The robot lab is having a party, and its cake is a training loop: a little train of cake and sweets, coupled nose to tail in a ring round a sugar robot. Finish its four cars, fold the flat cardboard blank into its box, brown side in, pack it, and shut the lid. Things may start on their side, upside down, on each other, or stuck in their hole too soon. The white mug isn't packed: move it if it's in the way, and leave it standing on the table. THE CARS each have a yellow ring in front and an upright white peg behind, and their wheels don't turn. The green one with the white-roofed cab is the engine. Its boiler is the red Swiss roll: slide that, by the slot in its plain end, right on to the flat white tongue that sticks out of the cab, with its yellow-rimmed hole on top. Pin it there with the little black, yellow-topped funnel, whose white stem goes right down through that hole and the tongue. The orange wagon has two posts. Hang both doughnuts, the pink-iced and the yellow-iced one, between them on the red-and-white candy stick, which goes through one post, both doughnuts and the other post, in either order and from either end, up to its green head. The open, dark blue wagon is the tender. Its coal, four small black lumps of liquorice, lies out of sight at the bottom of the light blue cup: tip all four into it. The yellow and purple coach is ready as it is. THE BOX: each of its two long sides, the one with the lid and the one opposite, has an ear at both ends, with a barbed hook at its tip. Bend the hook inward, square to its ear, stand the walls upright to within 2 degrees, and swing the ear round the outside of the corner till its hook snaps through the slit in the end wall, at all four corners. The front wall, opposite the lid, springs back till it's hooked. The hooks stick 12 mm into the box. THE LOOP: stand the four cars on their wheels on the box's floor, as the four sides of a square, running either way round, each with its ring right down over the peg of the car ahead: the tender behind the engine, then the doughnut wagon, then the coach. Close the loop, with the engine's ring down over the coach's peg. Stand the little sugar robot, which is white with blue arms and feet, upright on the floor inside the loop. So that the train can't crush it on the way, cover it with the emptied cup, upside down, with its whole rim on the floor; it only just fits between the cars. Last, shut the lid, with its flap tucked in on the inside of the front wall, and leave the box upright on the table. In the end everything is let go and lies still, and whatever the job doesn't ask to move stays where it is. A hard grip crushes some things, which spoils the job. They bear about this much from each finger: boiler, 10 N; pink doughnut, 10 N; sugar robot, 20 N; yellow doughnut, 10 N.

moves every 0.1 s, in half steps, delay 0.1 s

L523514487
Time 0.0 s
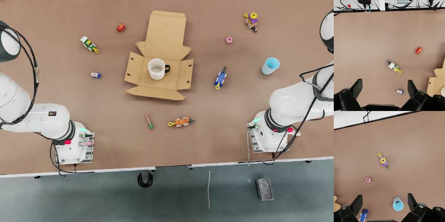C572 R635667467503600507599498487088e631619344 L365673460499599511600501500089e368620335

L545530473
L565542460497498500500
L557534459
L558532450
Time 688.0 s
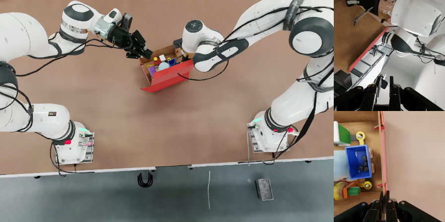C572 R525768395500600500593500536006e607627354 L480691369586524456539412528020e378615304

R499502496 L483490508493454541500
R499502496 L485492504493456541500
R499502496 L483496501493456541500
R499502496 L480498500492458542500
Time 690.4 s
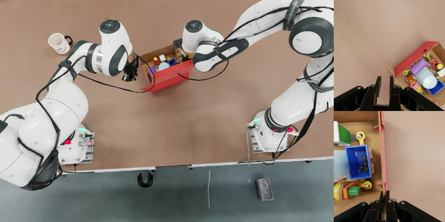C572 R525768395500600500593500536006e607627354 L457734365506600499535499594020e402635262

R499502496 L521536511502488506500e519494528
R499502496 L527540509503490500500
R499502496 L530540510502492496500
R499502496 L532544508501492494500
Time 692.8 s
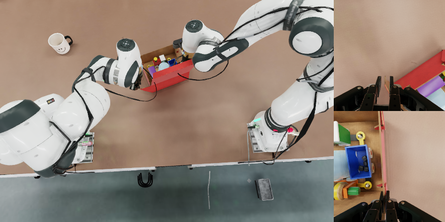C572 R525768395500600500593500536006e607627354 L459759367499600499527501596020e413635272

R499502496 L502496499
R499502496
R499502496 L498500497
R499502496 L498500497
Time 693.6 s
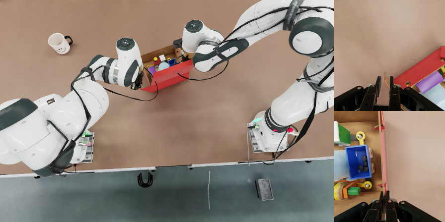C572 R525768395500600500593500536006e607627354 L460758366501600499528501596020e413634273

R499502496 L493502501
R499502496 L494502502
R499502496 L496502501
R499502496
R499502496
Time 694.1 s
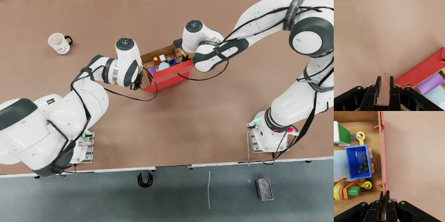C572 R525768395500600500593500536006e607627354 L459759366501600499528501596020e413635273

R499502496
R499502496
R499502496 L498514501498494501500
R499502496 L497528500497490500500
R500502497 L494536499494488499500
R499502496 L494540502496490501500
R499502496 L498536507497492502500
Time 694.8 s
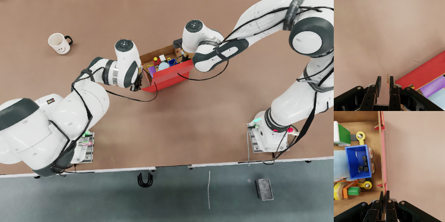C572 R525768395500600500593500536006e607627354 L459761365502600497525502597020e413635273

R499502496 L502530509498494501500
R499502496 L505522509
R499502496 L506520508
R499502496 L508520507
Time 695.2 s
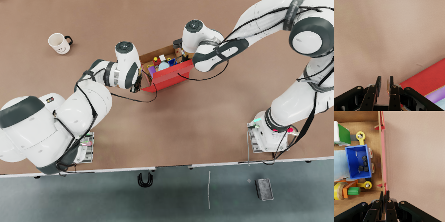C572 R525768395500600500593500536006e607627354 L458765365501600496522504597020e415636274

R499502496 L508522507
R499502496 L506520508
R499502496 L506516508
R499502496 L506510511
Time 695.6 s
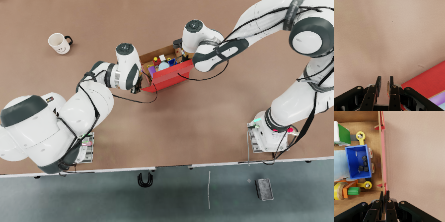C572 R525768395500600500593500536006e607627354 L458767364501600496521504598020e416636275

R500502497 L507506509
R499502496 L507506509
R499502496 L507506509
R500502497 L509504508
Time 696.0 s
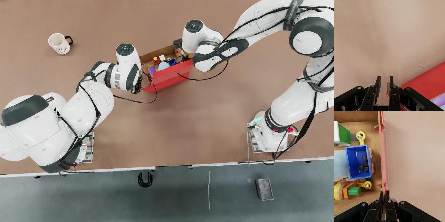C572 R525768395500600500593500536006e607627354 L458768365501600496521504598020e417636275

R499502496 L509502505
R499502496 L508498504
R500502497 L506498501
R499502496
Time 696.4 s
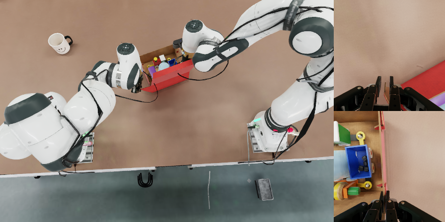C572 R525768395500600500593500536006e607627354 L458769366501600496522504598020e418637277

R499502496
R500502497
R500502497
R499502496 L499500498500500500480
R499502496 L500500497500500500480
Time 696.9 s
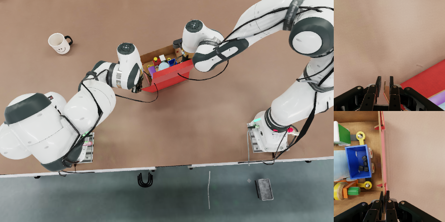C572 R525768395500600500593500536006e607627354 L459769366502600496522503598020e418637277

R500502497 L500500497500500500482
R499502496
R499502496 L500500500500510500500
R499502496 L500500503500518500500
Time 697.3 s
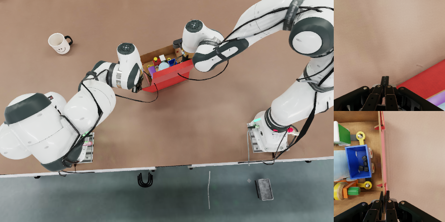C572 R525768395500600500593500536006e607627354 L459769366502600496522503597003e418637277

R499502496 L499500506500526500498
R499502496 L499500508500528500498
R499502496 L499500511500530500498
R499502496 L499500511500530500498
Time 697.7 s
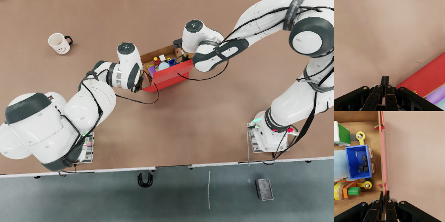C572 R525768395500600500593500536006e607627354 L459769366502600496534503594003e418637277

R499502496 L500500513500536500498
R499502496 L500500513500540500498
R499502496 L501500512500544500498
R499502496 L503500510499546498498
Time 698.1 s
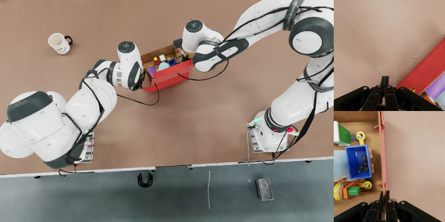C572 R525768395500600500593500536006e607627354 L459769368502600497550502587003e419637278

R499502496 L503500508499546498498
R499502496 L504500505498546497498
R499502496 L502500503496546498498
R499502496 L504500502496548498498
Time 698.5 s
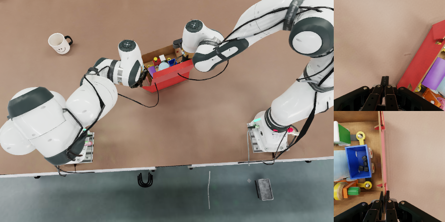C572 R525768395500600500593500536006e607627354 L460769371501600498569501573003e419636281

R499502496 L504500502496548498498
R499502496 L504500502496548498498
R499502496 L503500500496548498498
R499502496 L503500500496548498498
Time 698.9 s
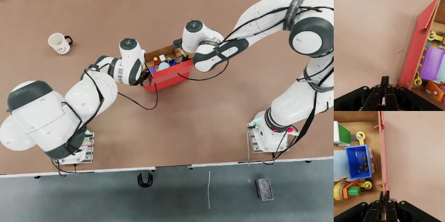C572 R525768395500600500593500536006e607627354 L460769373501600498584500554003e419635285

R499502496 L504500499496548498498
R499502496 L504500499498548497498
R499502496 L504500499498548497498
R499502496 L503500498498548497498
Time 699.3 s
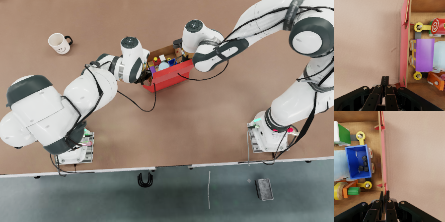C572 R525768395500600500593500536006e607627354 L461769374501600498593500535003e419634288

R499502496 L503500498496548498498
R499502496 L503500500496548498498
R499502496 L503500500499548498498
R499502496 L503500500499548498498
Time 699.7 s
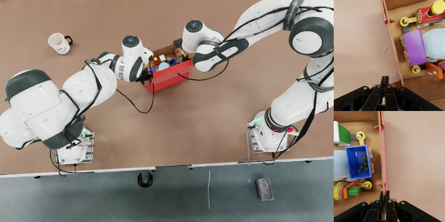C572 R525768395500600500593500536006e607627354 L463769375502600497600499509003e418632291

R499502496 L503500498499548498498
R499502496 L502502499499548498498
R499502496 L502502499499546498498
R499502496 L502502499499544498498
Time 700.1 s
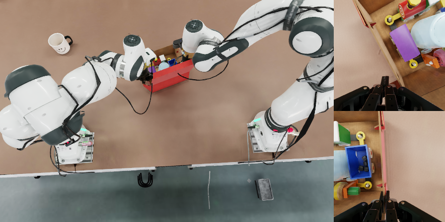C572 R525768395500600500593500536006e607627354 L464769376502600497599498486003e418631294

R499502496 L500502497499538498498
R499502496 L500500497499534498498
R499502496 L499502496499532498498
R499502496 L498500497500532500498e488490517
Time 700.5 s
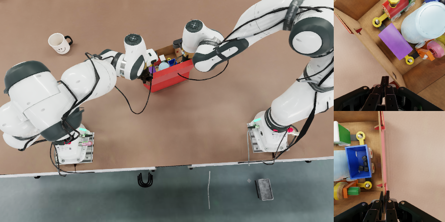C572 R525768395500600500593500536006e607627354 L465769376502600497595497468003e417631296

R499502496 L498502497500532500498e489490516
R499502496 L498502497500532500498
R499502496 L496502498500524500498
R499502496 L496502498500514500498
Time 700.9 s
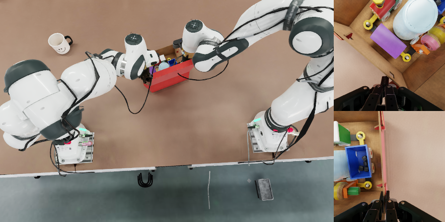C572 R525768395500600500593500536006e607627354 L466769376502600496589496454003e417630297

R499502496 L495502496500508500498
R499502496 L492502496
R499502496 L492502496
R499502496 L492502496
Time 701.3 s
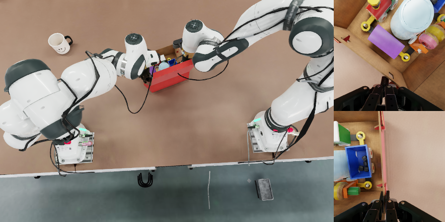C572 R525768395500600500593500536006e607627354 L466769377503600496587496451003e417630297

R499502496 L492502496
R499502496 L492502496
R499502496 L492502496
R499502496 L492502496
R499502496 L492502496
R499502496 L492502496
R499502496 L492502496
R499502496 L492502496501504502514
R499502496 L492502496501504502509
R499502496 L492502496501504502509
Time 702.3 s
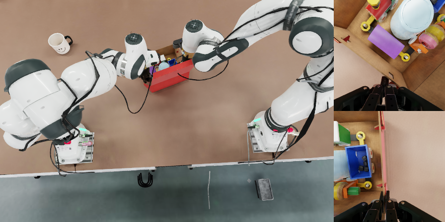C572 R525768395500600500593500536006e607627354 L466769376502600496587496451009e417630297

R499502496 L497496500
R499502496 L503492500
R499502496 L504490499
R499502496 L505490496
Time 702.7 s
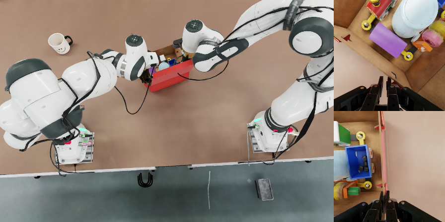C572 R525768395500600500593500536006e607627354 L465770377500600497586498449012e417631298

R499502496 L504492495
R499502496 L501494494
R499502496 L499498496
R499502496
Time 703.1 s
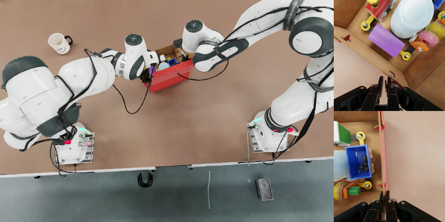C572 R525768395500600500593500536006e607627354 L465769376502600497586497449012e415629299

R499502496
R499502496
R499502496 L500492503
R499502496 L500482503
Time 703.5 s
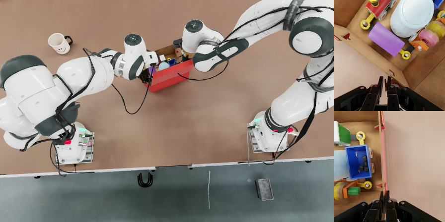C572 R525768395500600500593500536006e607627354 L465769376502600496586496450012e415629299

R499502496 L501472504
R499502496 L503462500
R499502496 L505446496
R500502497 L504434492
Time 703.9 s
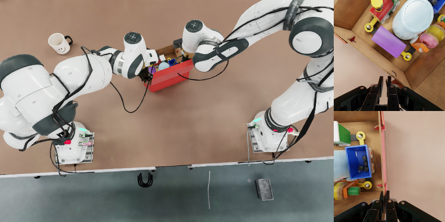C572 R525768395500600500593500536006e607627354 L465766378501600498587498450012e413627299

R499502496 L504448489
R499502496 L505466486
R500502497 L484476479494492499500
R499502496 L465476474497484502500
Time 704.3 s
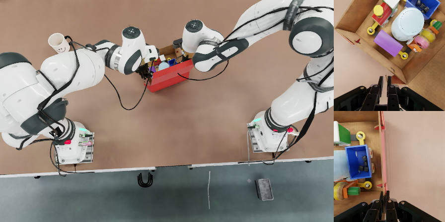C572 R525768395500600499593500536006e607627354 L465759378502600498587497450012e407624299

R499502496 L462474471497474502500
R500502497 L473474468498468501500
R499502496 L488480469498464501500
R500502497 L499484476501462502500
